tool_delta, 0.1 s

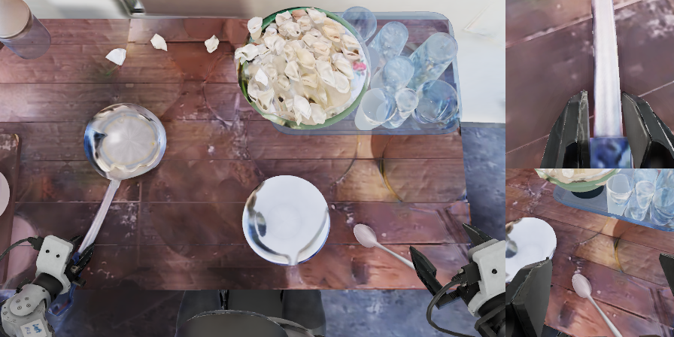R 270 620 14, -32 58 74, 92 3 38, 80. L -327 854 17, 27 68 68, 92 1 -38, 25. Camera 865, 0 98 19, 100 0 0

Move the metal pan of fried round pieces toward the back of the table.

R500500500 L502501498499499499475
